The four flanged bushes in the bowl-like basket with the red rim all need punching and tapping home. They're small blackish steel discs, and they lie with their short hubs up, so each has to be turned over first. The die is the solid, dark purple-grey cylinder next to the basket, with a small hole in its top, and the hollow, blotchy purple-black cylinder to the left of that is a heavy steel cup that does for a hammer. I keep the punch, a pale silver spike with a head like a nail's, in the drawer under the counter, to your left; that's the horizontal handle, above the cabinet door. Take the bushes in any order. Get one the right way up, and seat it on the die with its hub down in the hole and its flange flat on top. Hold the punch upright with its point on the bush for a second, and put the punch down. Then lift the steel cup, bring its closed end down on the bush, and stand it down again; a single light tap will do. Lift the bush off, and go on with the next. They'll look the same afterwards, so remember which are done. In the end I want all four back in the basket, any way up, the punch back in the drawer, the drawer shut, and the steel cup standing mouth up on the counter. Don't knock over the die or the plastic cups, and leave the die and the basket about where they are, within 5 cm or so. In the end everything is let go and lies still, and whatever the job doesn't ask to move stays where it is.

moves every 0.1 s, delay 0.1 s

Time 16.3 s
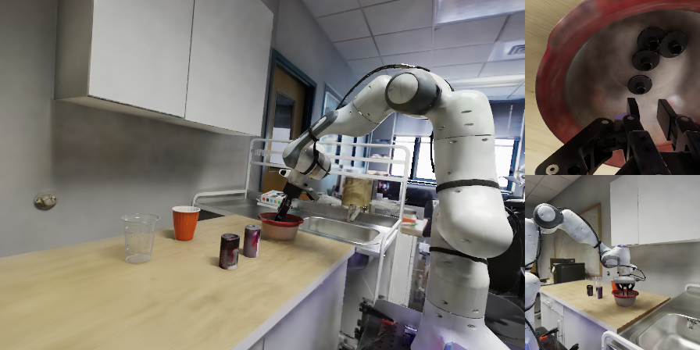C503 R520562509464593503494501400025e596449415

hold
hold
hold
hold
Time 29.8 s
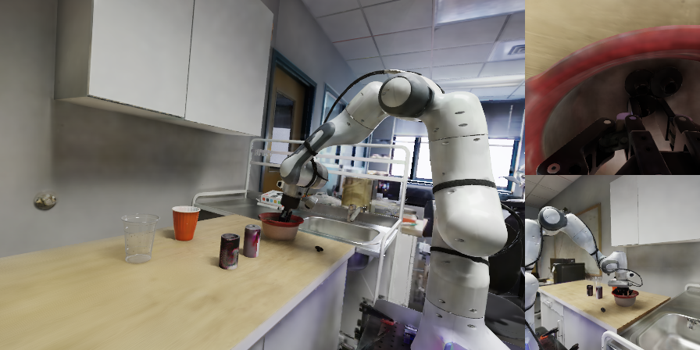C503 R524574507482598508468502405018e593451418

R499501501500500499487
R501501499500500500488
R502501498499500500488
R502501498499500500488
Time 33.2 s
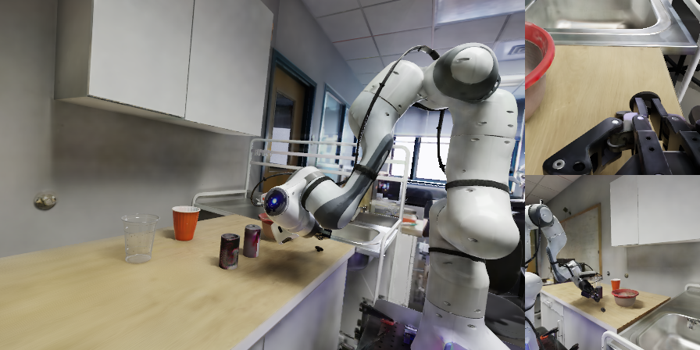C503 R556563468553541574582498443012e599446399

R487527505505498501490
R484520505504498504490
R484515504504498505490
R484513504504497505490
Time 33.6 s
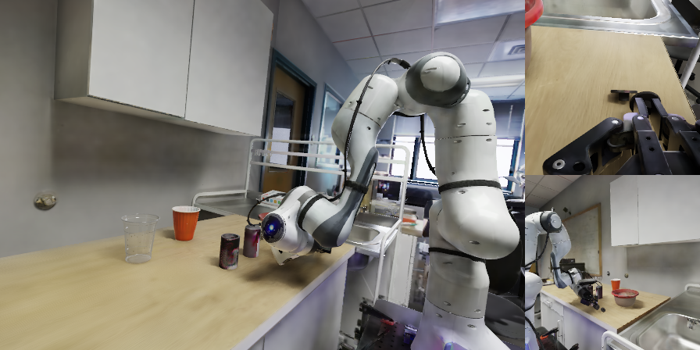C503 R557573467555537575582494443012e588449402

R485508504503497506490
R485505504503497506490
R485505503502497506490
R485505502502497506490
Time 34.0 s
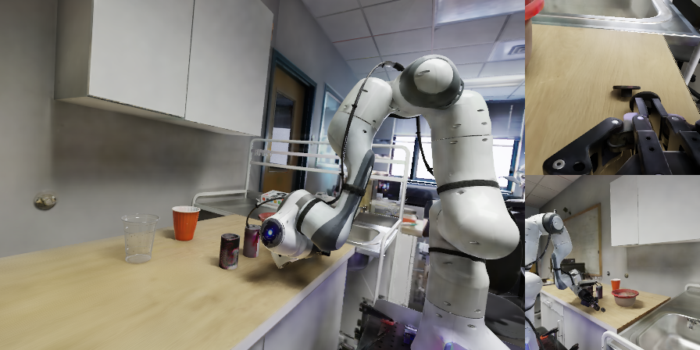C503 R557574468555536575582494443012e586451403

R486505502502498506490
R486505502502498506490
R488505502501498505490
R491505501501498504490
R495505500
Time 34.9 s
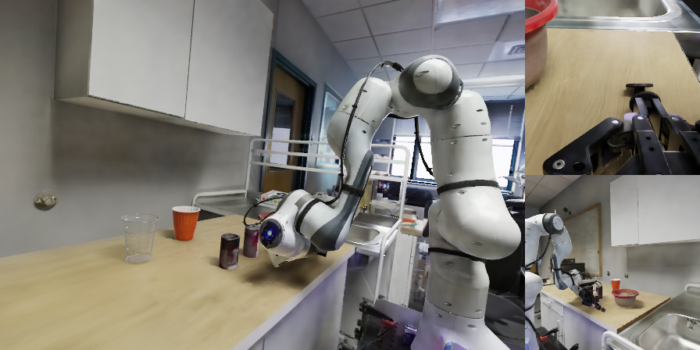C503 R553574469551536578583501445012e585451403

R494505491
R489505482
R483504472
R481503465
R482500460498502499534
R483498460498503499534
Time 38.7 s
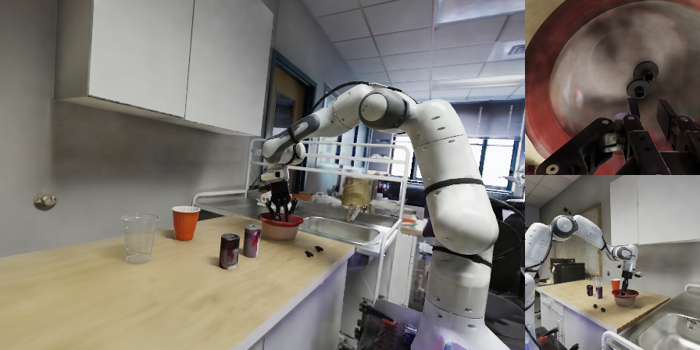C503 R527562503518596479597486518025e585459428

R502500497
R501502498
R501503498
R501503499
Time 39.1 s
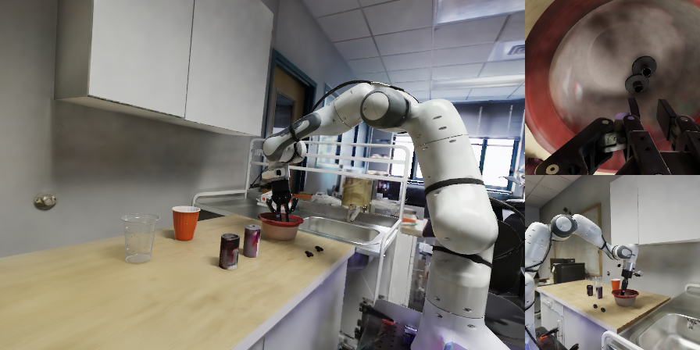C503 R527561503518596478597486518025e586458428

R501503499
hold
hold
hold
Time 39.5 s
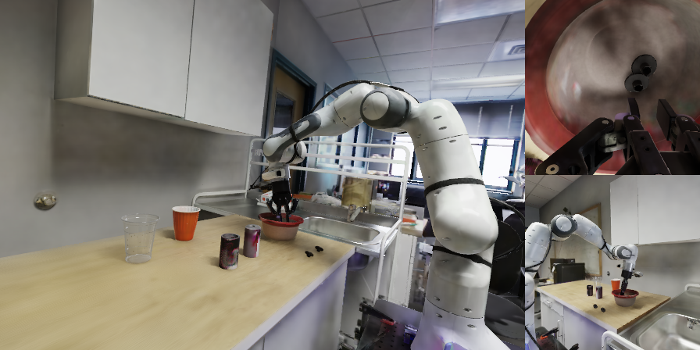C503 R528562502518596477597486519025e586458428

hold
hold
hold
hold
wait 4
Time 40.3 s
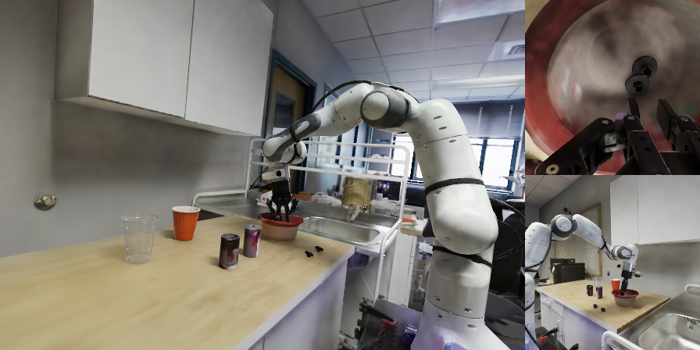C503 R528562502518596478597486518025e586458428

R501508498500501498500
R503516496
R504524495501501497500
R504529494501501497500
R503527495
R503524497
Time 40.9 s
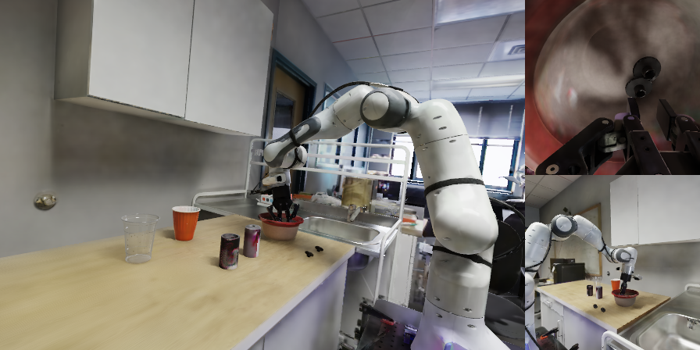C503 R529568500518596477597485518025e586458428

R502519499
R502516500
R501511501
R500507502
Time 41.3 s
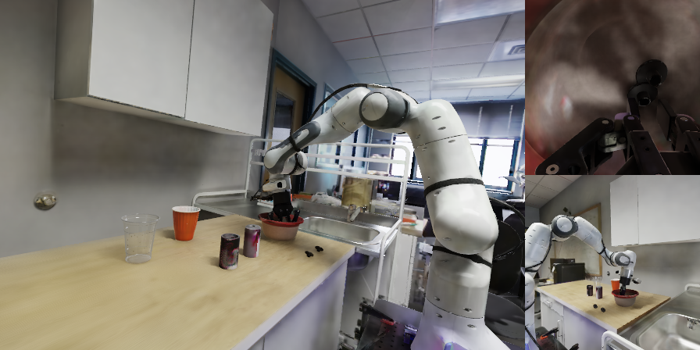C503 R530573499519596477597485517025e585458428

R499505503
R498504503
R498503503
R499503503e501502505
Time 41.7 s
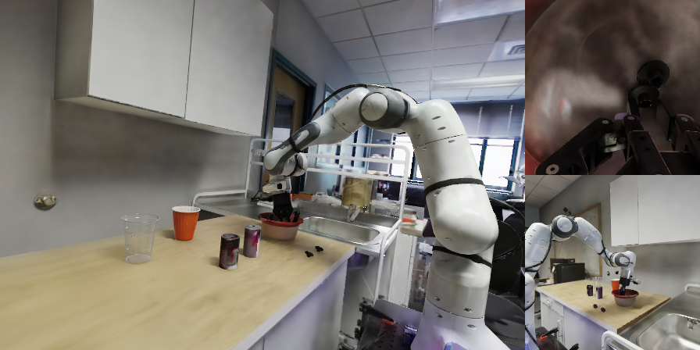C503 R530574498519596477597485517025e585459428

R499501504501499499475e502502505
R499500504501500500475
R501499505500500500477
R501499504500500500487
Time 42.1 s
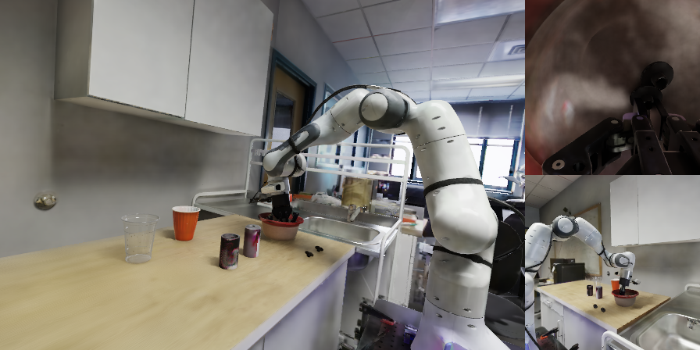C503 R529574499520596479597483517012e585459428

R501499502500500500488
R500499500500500500488
hold
hold
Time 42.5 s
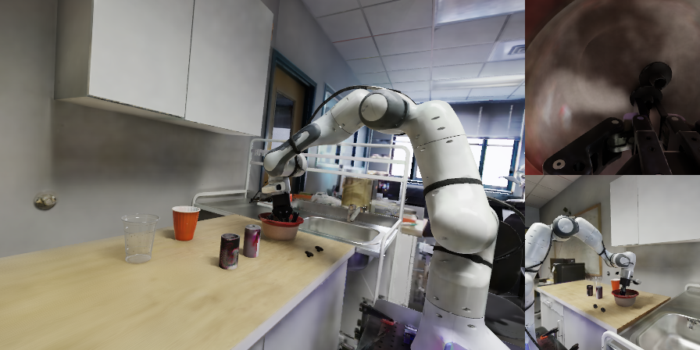C503 R530574500520596479597483517012e585459429

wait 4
R498489502
R496479504
R494465506
R492454508
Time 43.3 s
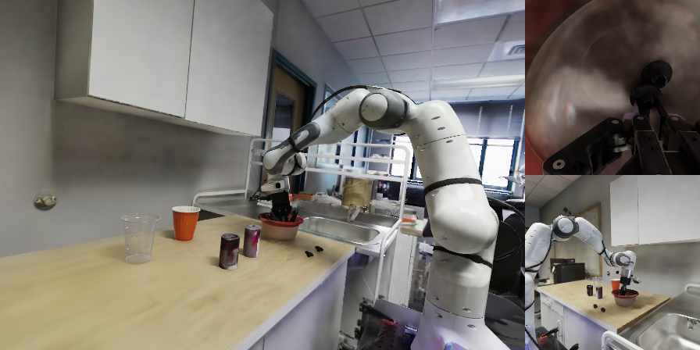C503 R529572501520596479597483517012e585459429

R493445503503502498490
R494440498507503496490
R501449480518507492490
R506460463528511489490
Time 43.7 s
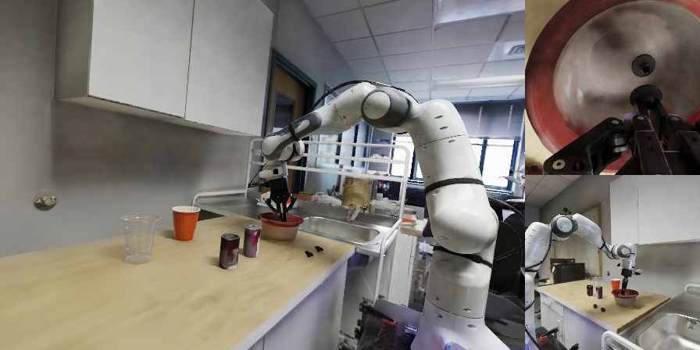C503 R526557504522596484597480513012e587457426

R512477446535513489490
R517490437538514491490
R523502433539513493490
R528508434540513495490
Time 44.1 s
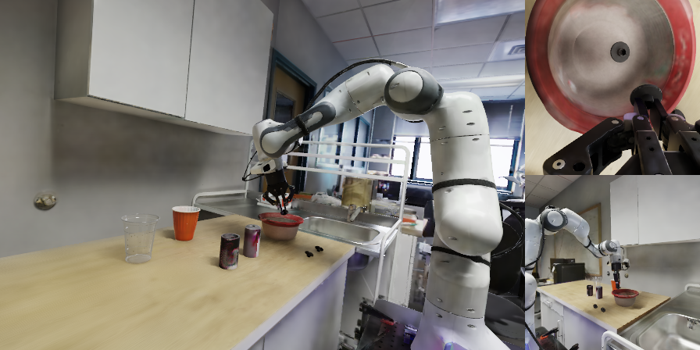C503 R526549493536592514593465490012e592450413

R530513436541512498490
R530515438541511499490
R530519439542509501490
R531520441542509501490
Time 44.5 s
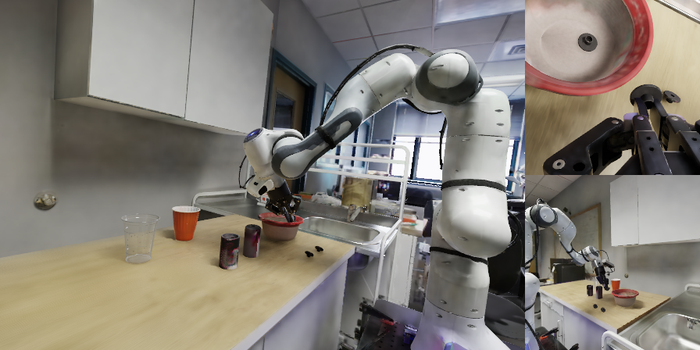C503 R531552475546576546588470463012e598446403

R531522444541508502490
R529524448540506502490
R523530461532504502490
R518535472525503501490
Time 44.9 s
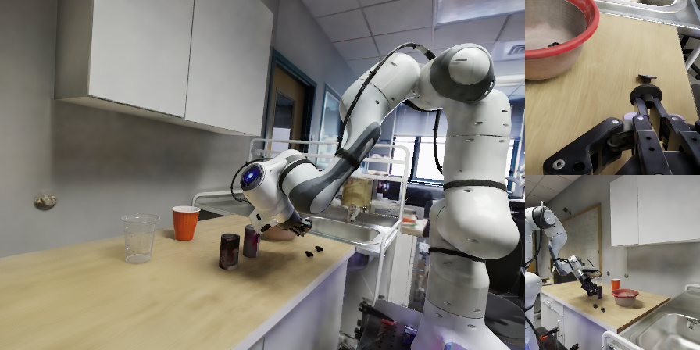C503 R538558457549552570585490448012e595447398

R512536487515502500490
R508534496508502499490
R506527501504502499490
R504520502
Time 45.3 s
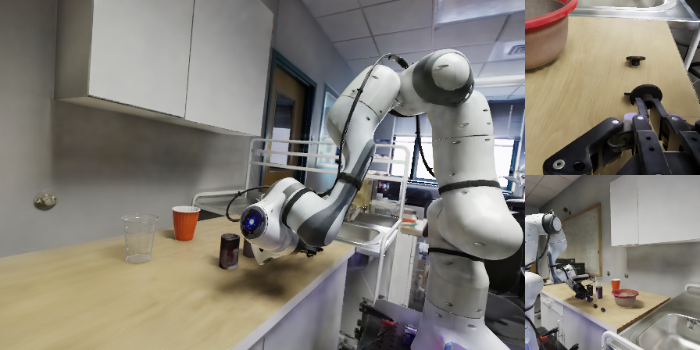C503 R541569451550540577584500446012e585450398

R502516502
R501514502
R501510502
R501507502
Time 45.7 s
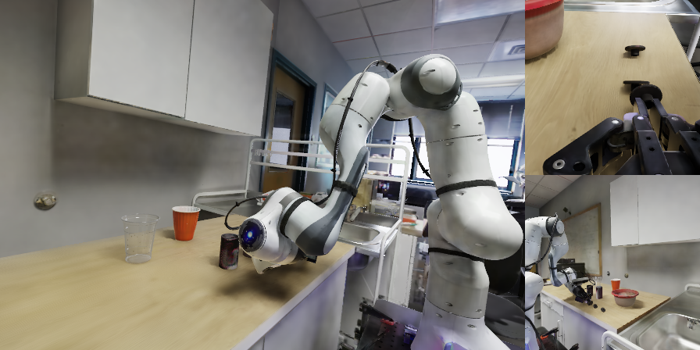C503 R541574451551539577584501445012e581453400

R502505502
R502503502
R502503502
R501502500
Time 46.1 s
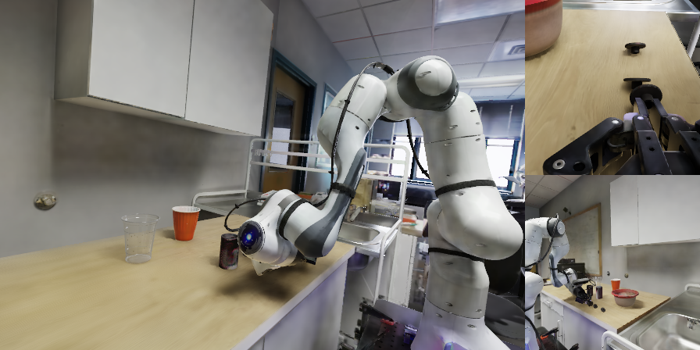C503 R541575452551539577583500444012e579453400

hold
hold
hold
hold
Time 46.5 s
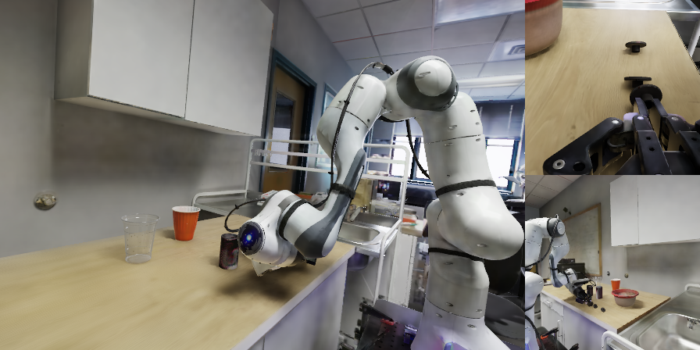C503 R541575452551539577583500445012e579453400

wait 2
R502501500
R501503500
R501503500
R501503500
R496503492
R491503483
R484502474
R480501466
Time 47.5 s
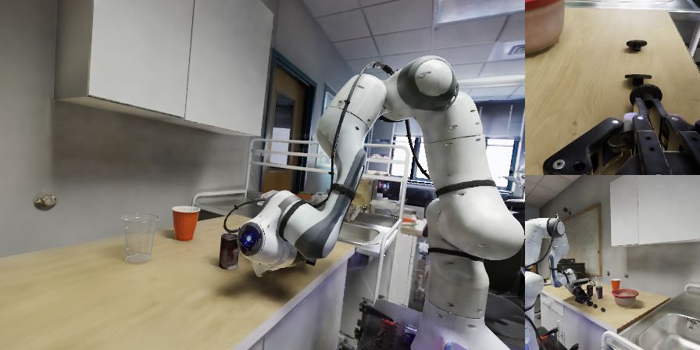C503 R540575451550539577584500446012e579454399

R478498462500502499534
R478496461500503499534
R481490465500503499533
R484484469500503499524
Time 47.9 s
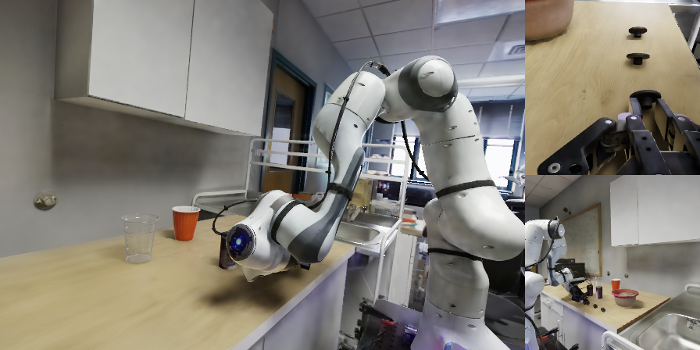C503 R533575441548540578585501447026e576455397

R489475477500503498515
R493467482500503498506
R495461496503510510500
R496455507506516522500
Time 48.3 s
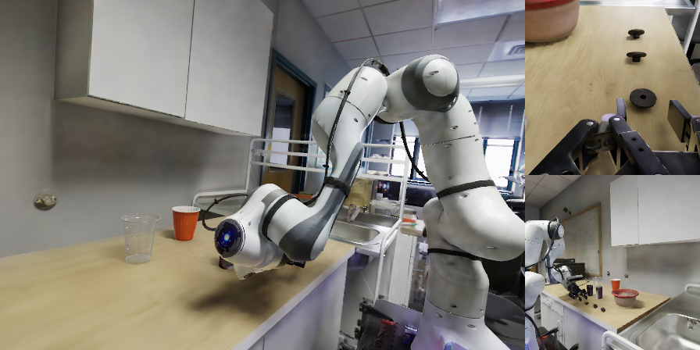C503 R529570435548539578584503446046e576455395

R497456519510524535500
R500461527513529542500
R501471532514533546500
R500479533514535547500
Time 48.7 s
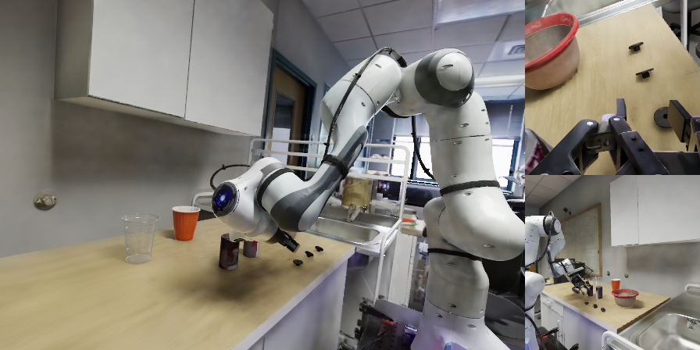C503 R526558442550546573565536433046e584451396

R500484533514537546500
R499486532514539545500
R498487532514541543500
R497488532514542542500
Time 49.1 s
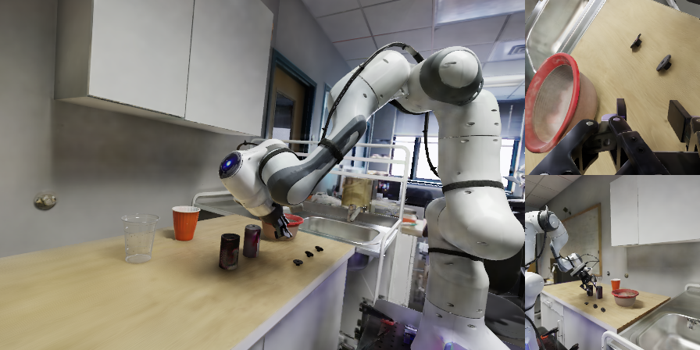C503 R525553454550559564513568428046e591448398

R497489532514544540500
R497490532514546539500
R497492532514547536500
R496492532513548535500
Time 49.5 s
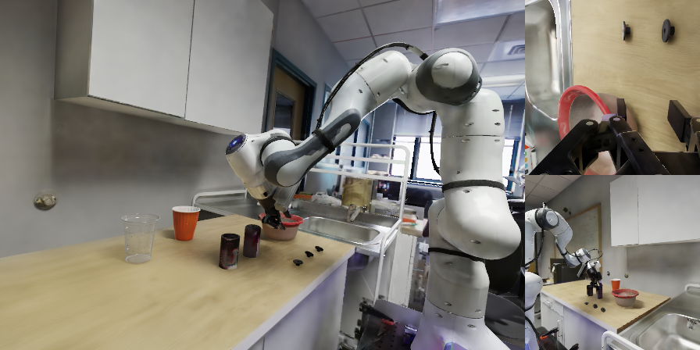C503 R524550465549570553454572448046e594447401

R495494532513550533500
R495495532512551531500
R494497533512553528480
R492500534511553526480
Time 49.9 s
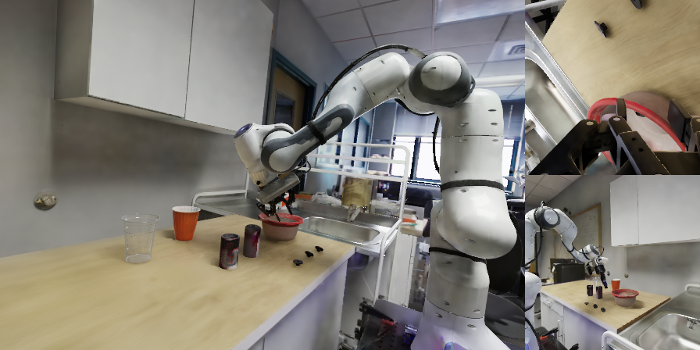C503 R525548476546579540415553493044e594448405

R491503535511555523483
R491505535510555522493
R491507536510556519500
R491507536509557517500
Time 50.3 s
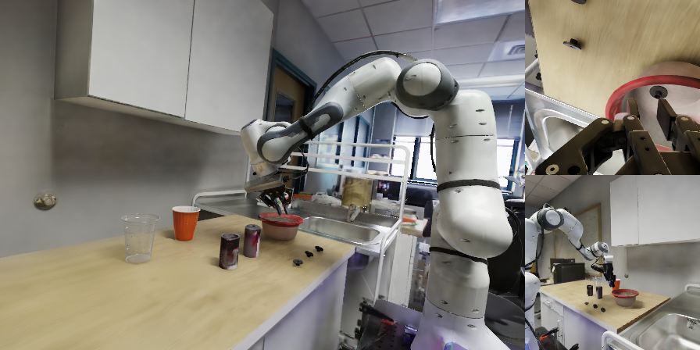C503 R525547488543586527416527547025e592449410

R491509536509558515500
R492511536508559512500
R495516534507557509500
R497519532506556507500
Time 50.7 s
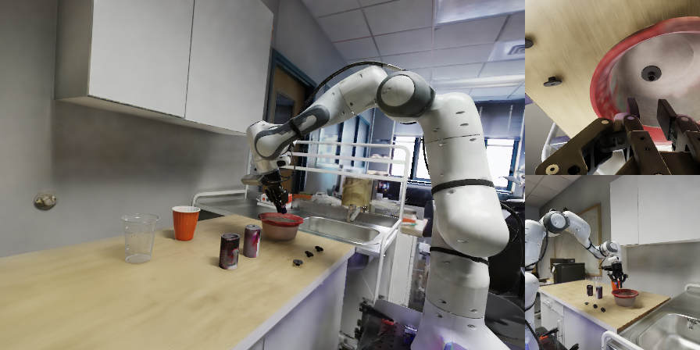C503 R524549500539591513455506589025e586453416

R501528525503546504500
R504534518501536502500
R504532507499522501500
R502527501498512501500
